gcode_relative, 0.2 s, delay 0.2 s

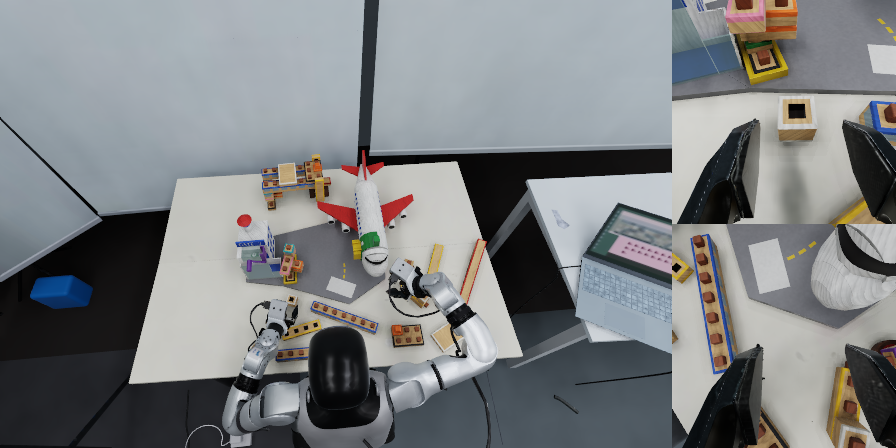R 295 -179 162, 38 51 -77, 78 -63 -4, 52. L 295 150 67, 82 -28 -49, -33 -94 -1, 53. Camera -83 6 1153, 52 -3 -85, -9 -100 -2

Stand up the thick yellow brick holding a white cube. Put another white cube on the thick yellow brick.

T1 G91 G1 X-0.4 Y-27.9 Z-8.7 A-5.4 B4.1 C-3.4 S52.8
T2 G91 G1 X-0.6 Y-0.6 Z-0.2 A0.0 B0.0 C0.0 S53.5
